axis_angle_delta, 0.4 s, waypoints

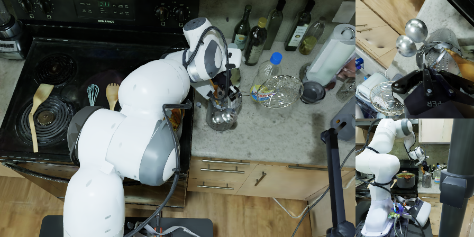R 583 -378 146, -19 -44 -88, 80 46 -40, 2. Camera 16 -182 1098, 45 0 -89, 0 -100 0

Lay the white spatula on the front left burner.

position: -3.5 -2.9 15.9; rotation: -0.70 -0.69 -0.19 5.3; gripper: 0.0
